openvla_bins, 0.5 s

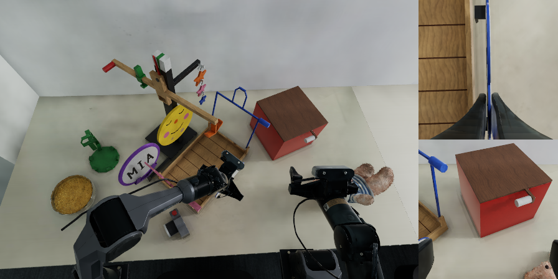R 281 88 662, -1 -48 88, 100 -1 1, 99. L 55 150 838, 22 21 95, 76 57 -30, 3. Camera 895, 2 -48 -88

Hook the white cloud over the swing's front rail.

128 128 128 128 128 128 255 128 128 128 127 128 128 0
